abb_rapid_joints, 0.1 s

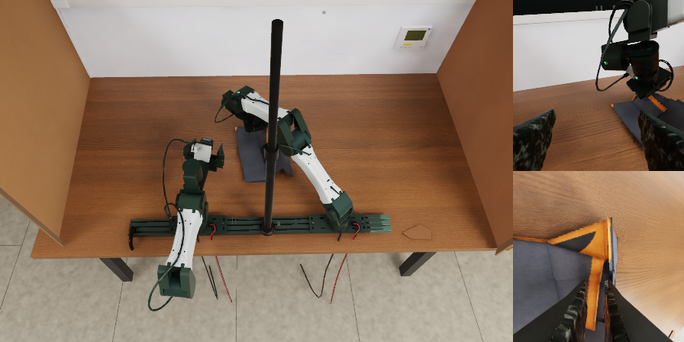R joints 42 147 134 -84 34 37, 410 0 76, 32 -48 -82, 4 -86 52, 23. L joints -7 -1 0 -3 4 6, 238 208 185, 98 -18 -3, -18 -98 -10, 93. Camera -556 45 1240, 54 0 -84, -1 -100 0
T_ROB_R: MoveAbsJ [42.3,147.2,134.4,-83.9,34.2,37.1], vmax, fine, tool0;
T_ROB_R: g_MoveTo 23.0;
T_ROB_L: MoveAbsJ [-6.9,-0.7,-0.1,-3.0,4.1,6.1], vmax, fine, tool0;
T_ROB_L: g_MoveTo 93.4;

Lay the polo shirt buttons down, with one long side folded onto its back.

T_ROB_R: g_MoveTo 22.4;
